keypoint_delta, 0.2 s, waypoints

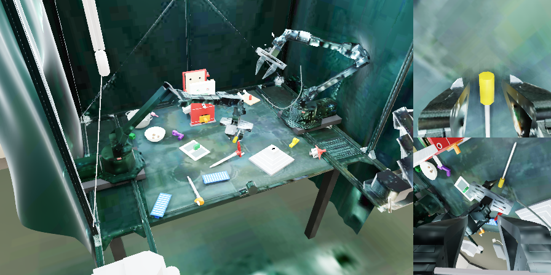R 254 644 1292, -53 80 -28, 85 50 -18, 33. L 143 919 1158, -2 100 -4, -93 0 36, 37. Camera 936, 0 62 78, 100 0 0

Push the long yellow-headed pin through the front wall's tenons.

R500500500 L500500500535501487465501513
